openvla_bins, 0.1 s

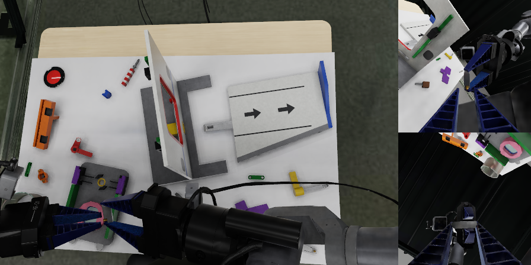R -152 136 604, -89 -14 44, 4 92 39, 39. L -176 148 608, 97 -12 19, 22 37 -90, 27. Camera 856, -13 -21 -97

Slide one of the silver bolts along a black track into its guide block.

128 128 128 128 128 128 0 130 128 128 128 128 128 63
